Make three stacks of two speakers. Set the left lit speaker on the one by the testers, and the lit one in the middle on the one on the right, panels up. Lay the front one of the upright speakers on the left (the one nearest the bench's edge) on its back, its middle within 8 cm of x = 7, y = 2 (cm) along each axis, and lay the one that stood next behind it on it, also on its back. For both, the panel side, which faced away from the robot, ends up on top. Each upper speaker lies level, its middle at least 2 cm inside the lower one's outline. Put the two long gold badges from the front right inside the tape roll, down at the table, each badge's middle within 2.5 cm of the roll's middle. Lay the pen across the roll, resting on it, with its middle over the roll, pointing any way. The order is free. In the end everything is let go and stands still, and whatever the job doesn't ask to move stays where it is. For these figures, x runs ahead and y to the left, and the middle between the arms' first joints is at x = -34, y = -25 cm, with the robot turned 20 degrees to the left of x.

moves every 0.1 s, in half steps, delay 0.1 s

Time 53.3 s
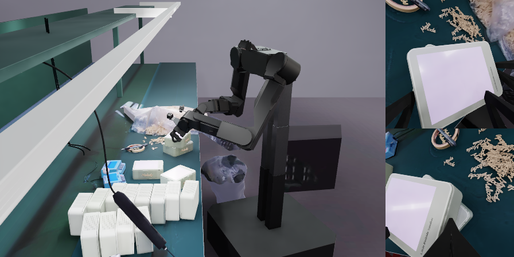C520 R484691749436572472504539592000e558669819 L480687723470575558553463576091e558660650

R496500499 L513500535504504499500
R495502507501502498500 L512502526503504499500
R494502511 L510502519
R494504515503502499500 L508502514503502499500
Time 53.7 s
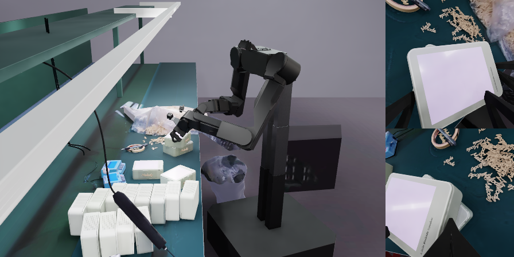C520 R484692749436572472504539592000e558669819 L479687723470575558553463576091e558660650

R496504518 L505502508501500498500
R496506518504502499500 L504502506
R497504520 L504500501
R498500523 L501498498
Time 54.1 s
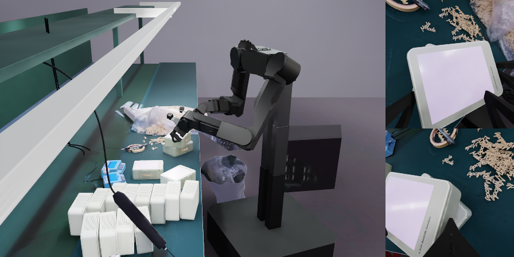C520 R484692750437572472505539592000e558669819 L480687723470576558553463576091e558660650

R499500527 L498498495
R496498522
R493494514
R492492510
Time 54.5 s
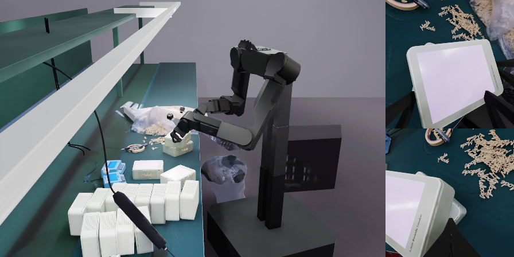C520 R485693752437573474506538592000e559668821 L480687723471576559554462575091e558660650

R492492510
R492492510
R492492510
R493494506
R497496503
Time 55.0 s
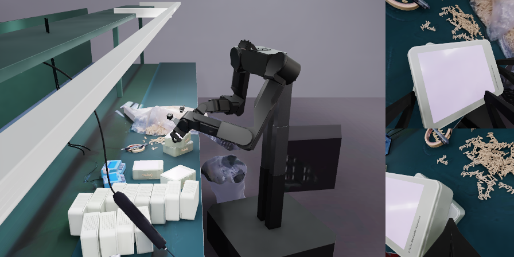C520 R485693753437573474506538592000e559668821 L480687723471576559553462576091e558660650

R497496501
hold
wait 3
R499484504 L500486500
R500466506 L499474497
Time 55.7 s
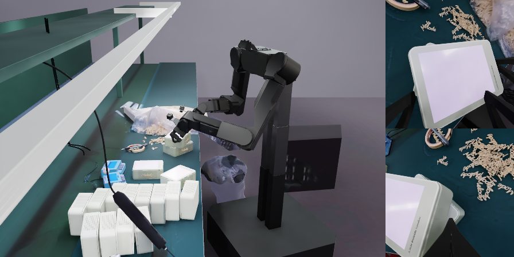C520 R485692753437573474506538592000e559667822 L480687722471576559553462576091e558660650

R497442501 L497460490501498503500
R496430492499496504500 L495450485501496504500
R497438467499486504500 L495452468500490506500
R494450453501480504500 L498460454500486506500
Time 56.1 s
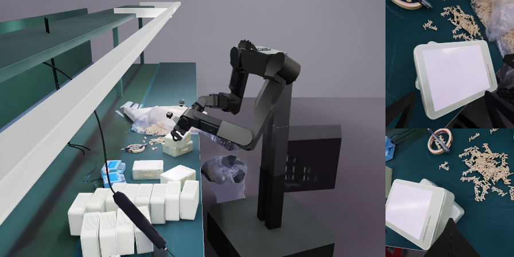C520 R485683754438574474505537593000e553665823 L480683720471576558550460577091e559660649

R494476436501476503500 L506480443498482506460
R491492426501472503500 L511494440498480506460
R493504438502476501500 L517506455499484502460
R492514440503478497500 L517510455499484502460e537506473
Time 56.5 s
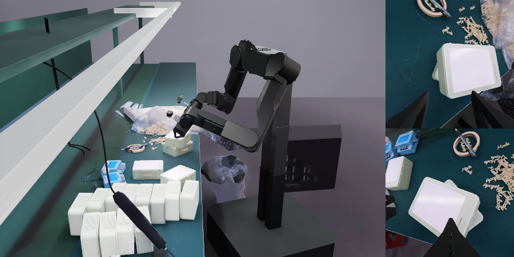C520 R483676743441572464488537592000e542664821 L480679709463576553540461583048e563660644

R494518430503474497500 L512506449501480504460e539504474
R491514431501476498500e475510459 L515508446499482504475
R493516427501478498500e476512455 L517514447499482502500
R492518423501476496500 L515510446499480502500
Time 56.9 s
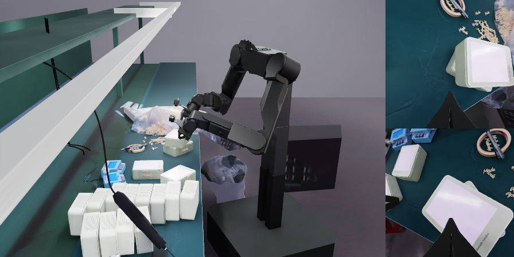C520 R481678731448572455472535589000e535664816 L482681699455575548529461588000e570661639

R491514426501476496500 L515508446497480501500
R490514428501478498500 L515510446497480501500
R497518422501474496500 L514508445499480504500
R495518426503476499500 L515508448499482504500
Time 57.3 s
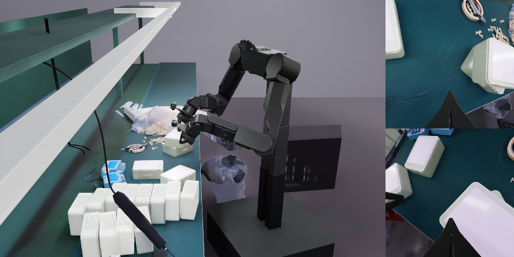C520 R480679718457573447456534583000e529663810 L483683688448575540515462591000e577662637

R490514428503476499500 L516510444497480501500
R495518421503474497500 L514510443499478502500
R491514426503478499500 L514508450499480504500
R493516425501476496500 L517512447497480501500
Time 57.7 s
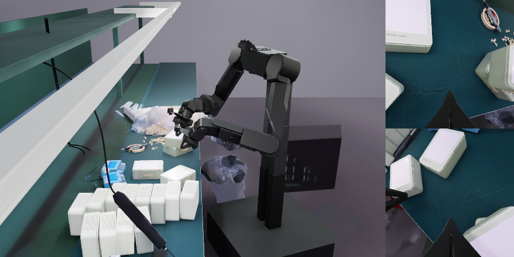C520 R478680704466573441442533574000e521662802 L485685677442575532502462592000e584663635

R494520423503472497500 L516510444497480501500
R490516428504478499500 L514508445497482501500
R493514427503478499500e471492438 L514508443497480501500e535510504
R497518422503472497500e473490435 L515510442499478504500e535512509
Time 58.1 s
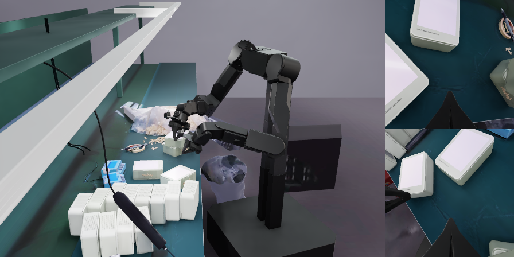C520 R476681691477574436429532563000e513659793 L487688665438575523489463592000e590664634

R495518428504478495500 L515512452501480503500
R489518430503480497500 L515514452500480500500
R493522425503478499500 L514512439497476501500
R494524436505484498500 L514512443497480501500
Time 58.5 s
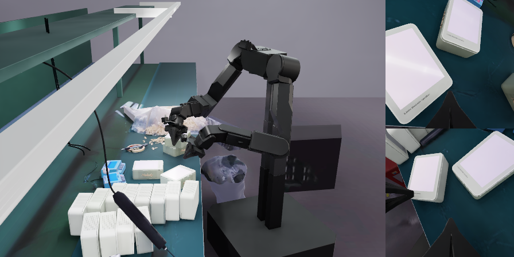C520 R475683678489574434419532549000e508656783 L488689655433573513476462589000e595665635

R496528437503488497500 L517516442498480499500
R496532437503490499500 L516516438498478499500
R500532447505494498500 L516518444498480499500
R502530454 L517518453499484497500
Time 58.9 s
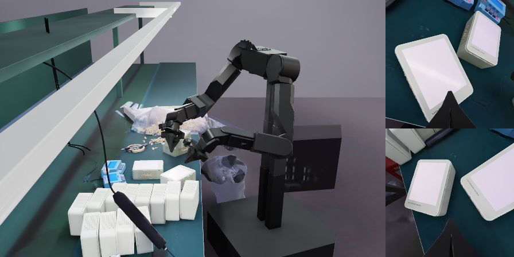C520 R473687667494575434415531542000e504652772 L490690644431572503464462585000e598666635

R502528460 L515518459499486497500
R503528463 L513514460498486499500
R503522467 L512514468499488497500
R504514476 L511512483499494497500
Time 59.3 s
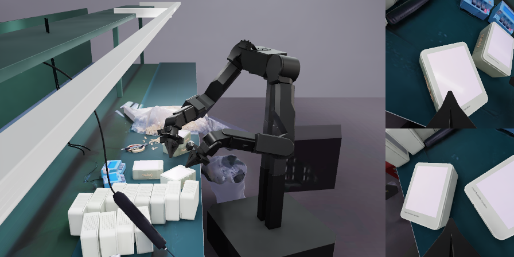C520 R472691661495575434415532542000e504651766 L491691636431572496456462581000e600666635

R503512480 L510510484498494499500
R506512479 L509510482498494499500
R507512475 L511512483499494497500
R507510475 L511512483499494497500
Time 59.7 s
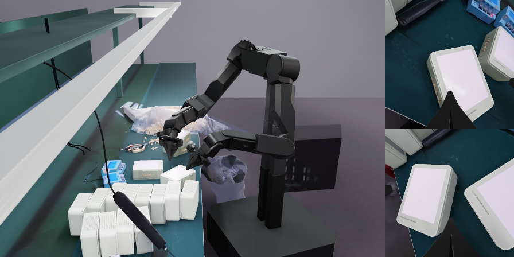C520 R472693659495575434415532543000e503650763 L492692633431572493453462579000e600666635

R506510477 L509510482500494500500
R506510479 L509510482499494497500
R506508483 L510512491
R507504486 L508508496e505506508
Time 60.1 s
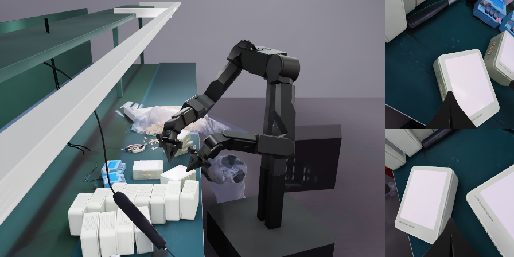C520 R471694657495575434415532543000e503649760 L492693630431572491450462578000e601666635

R509500488 L505504498e505506508
R509500488 L504506499
R509500486 L504510508
R506500489 L504508508
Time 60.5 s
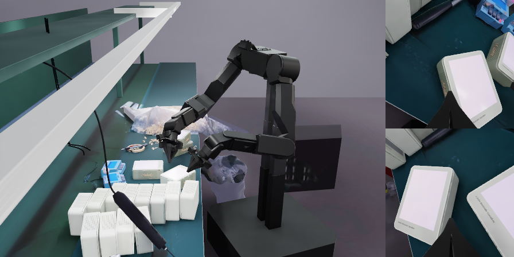C520 R472695656495576435415532543000e504649759 L493693628432572490449463577000e601666635

R502500494 L504508508
L499504508
L498502506
hold
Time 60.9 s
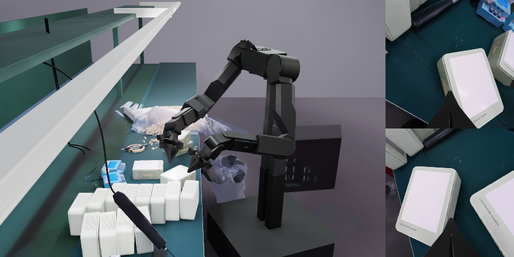C520 R472695655496576435415531542000e504649758 L493693629432573490449463577000e601666636

hold
hold
R501510498 L500512500
R499522496498498499500 L503526499499498502500
R502538494 L504544499
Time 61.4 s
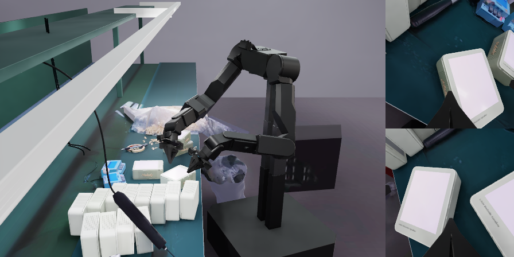C520 R472695655496575434414531541000e504649758 L493694629431572489449463578000e601667636

R501546498 L506552500
R505546498 L501546498
R508542495 L495538502
R514524490 L489522513
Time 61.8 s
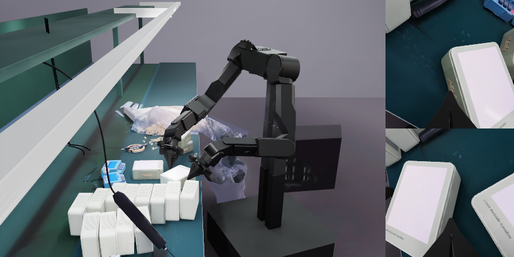C520 R472703653496575434414532541000e504649755 L493703629432572488449464578000e602668638

R519510490501498498500 L482508519
R525490479496494499500 L477486523502504505500
R530480471494494498500 L472476530504506508500
R540472461492492499500 L471464528503506510500
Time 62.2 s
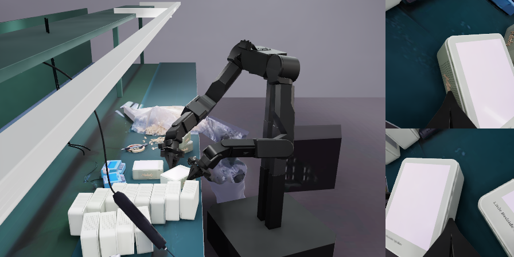C520 R474704652496575434414532541000e505649753 L492706632432573490448463577000e601669641

R548464451490490498500 L469460533503506510500
R548460450488488498500e500492483 L467462533503508510500
R548448451488488498500e497492486 L465446536502510511500
R551436453489486500500 L465432538502510511500
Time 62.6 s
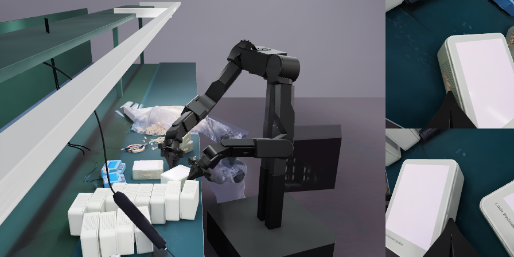C520 R474703651497575434415532541000e505648753 L493706632433574489447463576000e601669641

R549426454487488502500 L465422538502510513500
R548426456485488501500 L462416535501512515500
R549438454485488499500 L462428533501512515500
R548448451485488499500 L460438532499510515500
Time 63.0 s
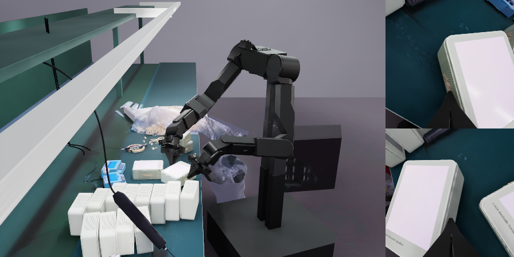C520 R474698652496576435414531541000e503648755 L493702632434575490446463576000e601669640

R549458454486488497500 L462446533502510513500
R549460454486488497500 L462450535502510513500
R548462456486488497500 L464450536502510513500
R548462456488488498500 L464450536502512513500
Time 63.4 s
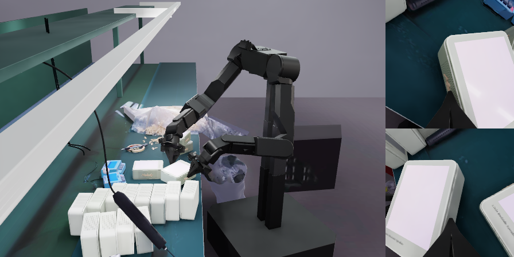C520 R474697651496576435414531541000e503647755 L493701632434574489446463576000e600669640

R546462455488490498500 L461450537501512515500
R546462455488490498500 L462450535501512515500
R548464456486488497500 L464452536502510513500
R548464456486488497500 L464452536502510513500
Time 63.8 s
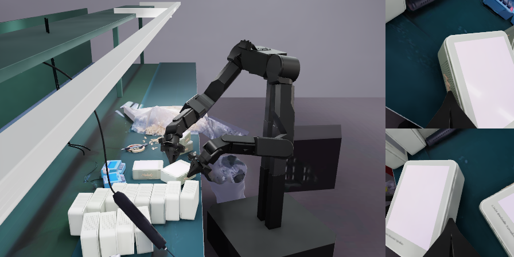C520 R474697651496576435414531541000e503647755 L493701632434574489446463576000e600669640

R548464456488490498500 L464452536502510513500
R548464456488490498500 L463452538502512513500
R548464456488490498500 L463452538502512513500
R548464456488488498500 L464452536502512513500
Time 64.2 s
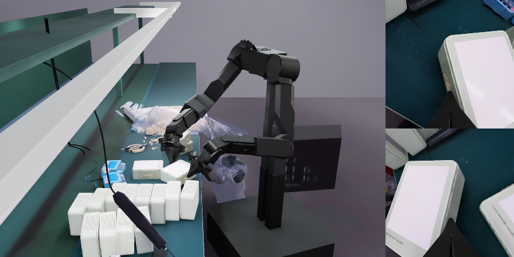C520 R474697651496575435414531541000e503647755 L493701632434574489446463576000e600669640

R548464456488488498500 L464452536502510513500
R549446458488488498500 L464432536502510513500
R551426459488488498500 L466414534502512513500
R543404463485492499500 L455390535498516516500
R538396465485494499500 L451380535498518516500
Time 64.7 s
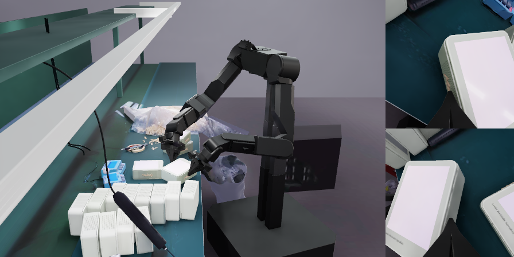C520 R475693652496577436415531542000e503647756 L494698632435576490446463575000e600668639

R526406475485502501500 L435392542498526516500
R518424485485508501500 L424408551498534516500
R510448497487514500500 L413436562500540513500
R508466501488520498500 L409458567500544511500
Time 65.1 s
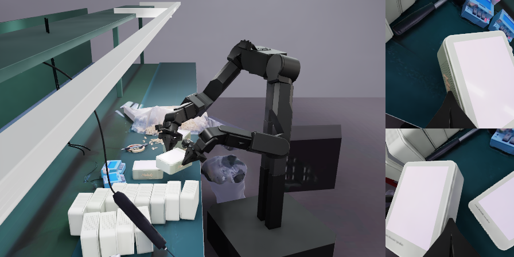C520 R469682655487575435420531551000e501647759 L486686634432573497456462582000e593665634

R529476485489508496500 L434470557502532507500
R529472479488506498500 L435472555502530507500
R514466486487514500500 L423472565501540509500
R521466478487508500500 L433470561502532507500
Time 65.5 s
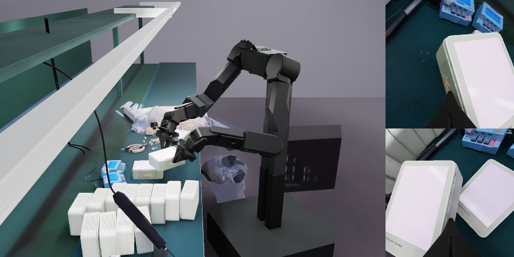C520 R462683662476576439431531566000e503649762 L475685638432573510473462588000e585661631

R519464477487508500500 L432470564504532508500
R507466486489516500500e508506490 L423476576504540508500
R515468478487510500500e506504489 L433474567502530505500
R512466479489508500500 L430472570504530506500
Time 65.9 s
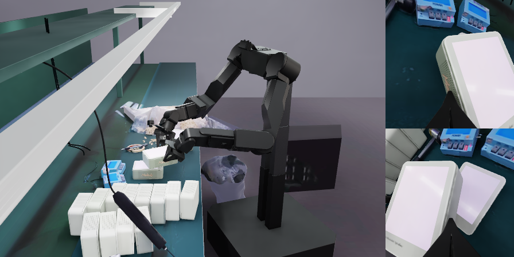C520 R457682666466575443443531576000e504651763 L465685640435573521489464592000e574655628

R500468487491516501500 L423476583506540507500
R502468482489510502500 L428474576506530507500
R504470476487510500500 L428476574504528506500
R504476478490514498500 L434484576504534506500
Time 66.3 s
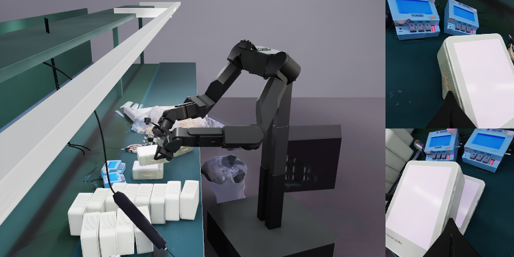C520 R451681671457575449455531584000e504651763 L455684644439573531504463593000e562648628

R508476471491508501500 L440482572505526504500
R512484466489504500500 L448486566504520506500
R512492466489504500500 L457498565504522506500
R517494466492500499500 L463496565505518504500
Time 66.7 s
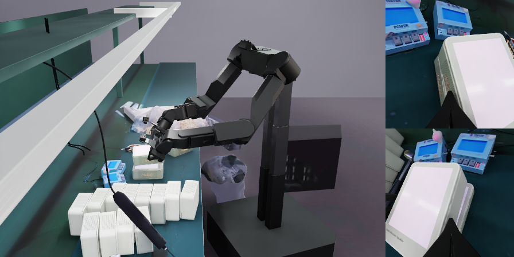C520 R448682674451574453465532588000e505652762 L448687647442572538514463592000e553642630

R520496463492496499500 L470496564503514503500
R521496459491494501500 L476494559504512506500
R526500458492492499500 L477490558504512506500
R527500461492492497500e501498485 L476486559504512508500
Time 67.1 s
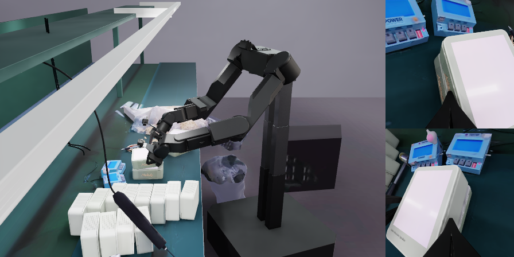C520 R446685674449573455466532589000e506653761 L446692647445573540516462591000e548640632

R526496463492494497500e500496487 L475480561502512507500
R523494466496492501500 L477480564504512508500
R519492466494492500500 L477484568504514508500
R519496466494492500500 L477490568504514506500
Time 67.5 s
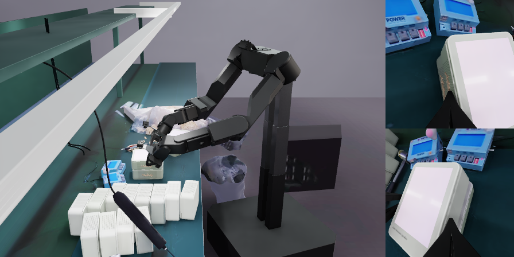C520 R447687673450573454467533589000e506653761 L446693646444573539516463592000e547639632

R519494466494492500500 L479492569504512506500
R521490465494492500500 L482490568504510506500
R523486466492494499500 L483486568505512504500
R524484464492494499500 L484486567505512504500
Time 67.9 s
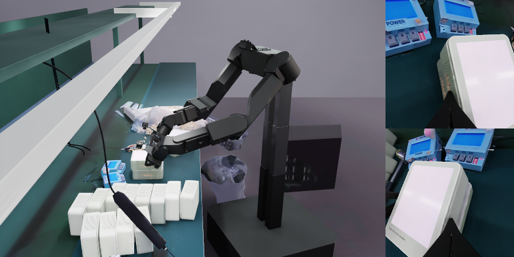C520 R446689673449573454467532589000e506653761 L445693646443572539516463592000e546638632

R524486464492492499500 L484486567504512506500
R524486464492492499500 L484486567504512506500
R526484465492492497500 L486486567505512504500
R526484465492492497500 L486486567505512504500
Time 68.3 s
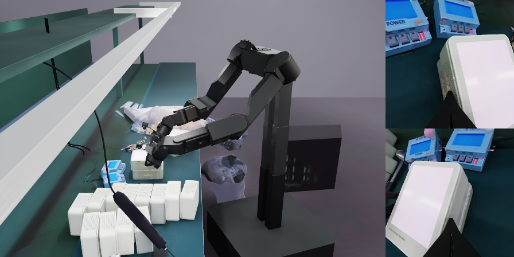C520 R446689673449573454467532589000e506653761 L445693646443572539516463592000e546638632

R524484464492494499500 L483486568504512506500
R520496480496496499500 L488488551503508503500
R519506490499498496500 L493492538502506501500
R516508491 L493492536502506501500
R513510498499498496500 L495492526501506503500
R511514506 L496494516502504501500
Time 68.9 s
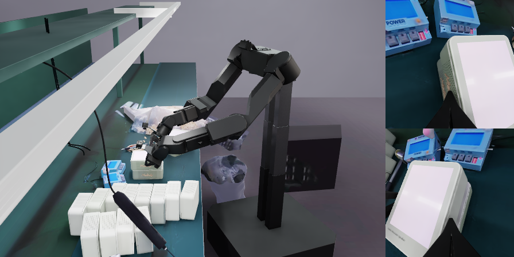C520 R446689673449573455467532589000e506653761 L445693646444573539516463592000e546638632

R509516510501500496500 L499496508
R508518514 L499496504500502500500
R506514513501500496500 L496492499
R504512518 L498492493
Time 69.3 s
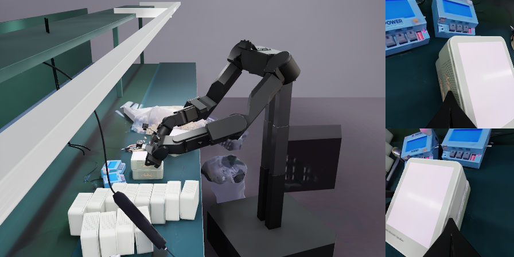C520 R447690674450574455468532589000e507653761 L445693647444573540517463591000e546638632

R506510519 L498490487
R504508523 L498490482
R501508522 L499492480
R500508517 L496490482
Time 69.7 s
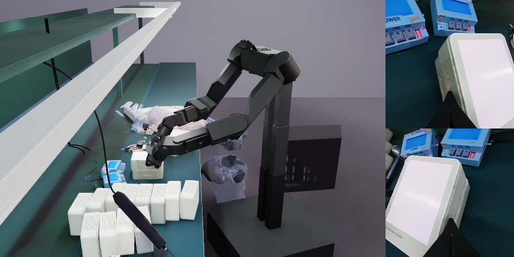C520 R447691675451575455467532589000e507653762 L445694647445573541518463591000e546638632

R502508511 L493484485
R502506511 L492482486
R502506511 L492482486
R500506511 L492482486
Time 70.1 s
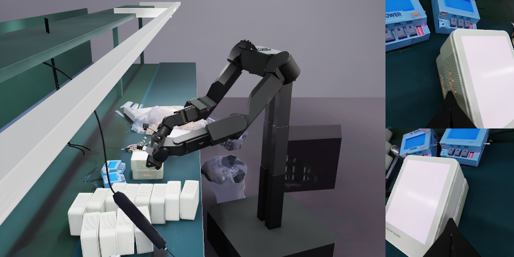C520 R447691676451575455467532589000e507653763 L446695646445573541518463591000e546638632

R500504506 L493484491
L496492492
L500498494
L502500494
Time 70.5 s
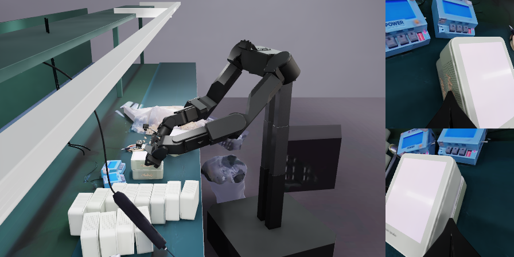C520 R447691677451575455468532589000e507654764 L445692646445573541518463591000e545637632

L502498494
L500498494
hold
hold
hold
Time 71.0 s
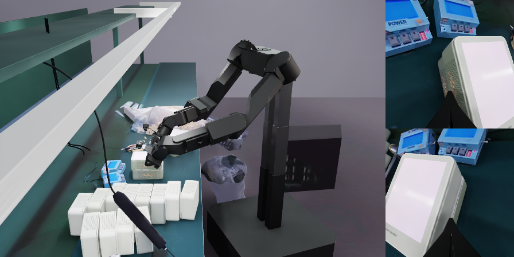C520 R447691677451575455468532589000e507654764 L445693645445573540518463591000e546637632

R501490503 L501482498
R501480504 L499464496
R499470504 L504450489499494504500
R499464504 L510452489499488504500
R506462507502498507500 L527468491496484505540
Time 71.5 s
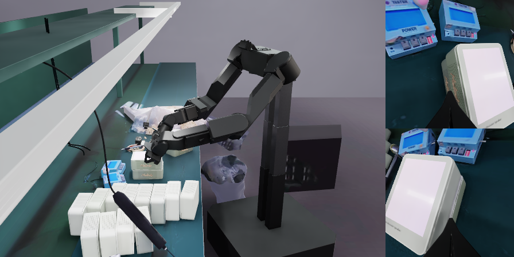C520 R449689678453576455468533589000e506654766 L445686642444575536513465593000e549637630

R510456508502494511500 L539492491493476502540
R521462512502490511500 L550504491491472501540
R528468517503490514500 L550504491490470503540
R542482520505486517500 L549504488490468503530
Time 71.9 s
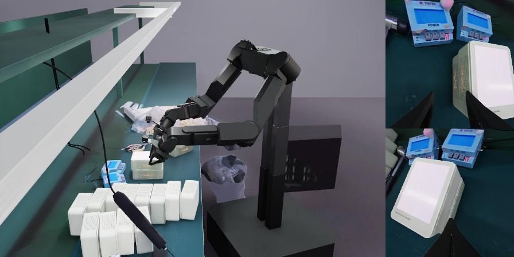C520 R451682681450574455464529588000e506653770 L452684637439577519492470595049e559645627

R553492519505484517500 L549504488490468503515
R556496523506482517500 L550506486491468501500
R558494521506482517500 L550508484491466501500
R558492523506482517500 L549508482491466501500
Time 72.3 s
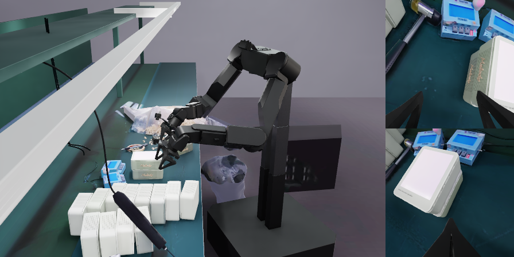C520 R460681686446570453452520585000e507655779 L461685632437578496467478592070e568653629

R560494522505482517500 L549510488491468501500
R558494523506482519500 L548512490491466501500
R559496524506482517500 L547514494494466500500
R560494522503486516500e526514539 L544514501496468501500
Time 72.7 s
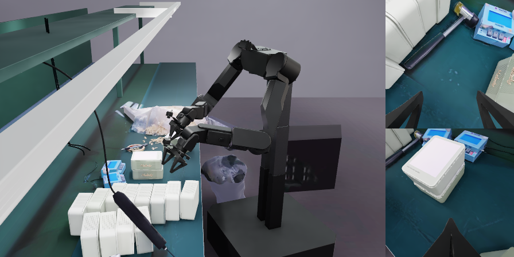C520 R470681692443566451441509580000e510657788 L471686623442576471443487581070e573657632

R561494525501488515500e530518539 L544514503494468500500e512534543
R568500525498490512500 L545516499494468500500e512532543
R564496528499492515500 L546524502497466501500
R566496529496496511500 L550520493494464500500
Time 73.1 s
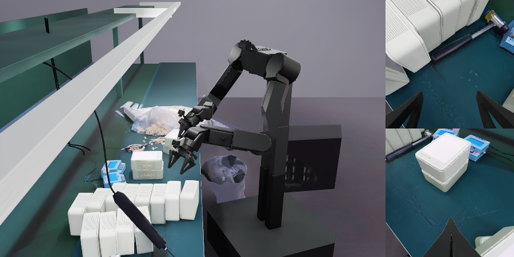C520 R482680698440560447435501576000e516660796 L480687619452573451424493564070e575662637

R569494525494498511500 L548520492494464498500
R571496528493500508500 L547522489495466496500
R573496529491500507500 L548526492495466496500
R568496529491502507500 L549528488493466495500
